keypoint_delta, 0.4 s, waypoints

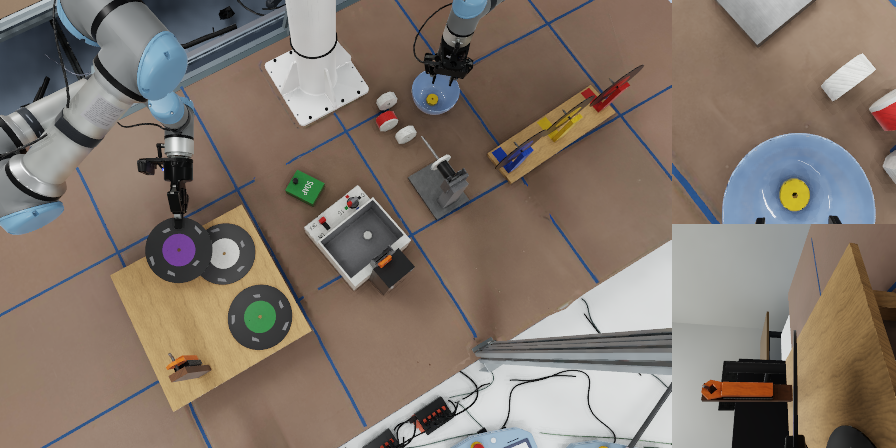R -420 1254 332, 2 23 -97, -6 97 23, 3. L 314 1307 790, -2 99 -12, -98 0 18, 47. Camera 1445, 0 97 26, 100 0 0

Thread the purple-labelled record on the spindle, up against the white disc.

R647421550523585531519571541 L539514536470444377479444375
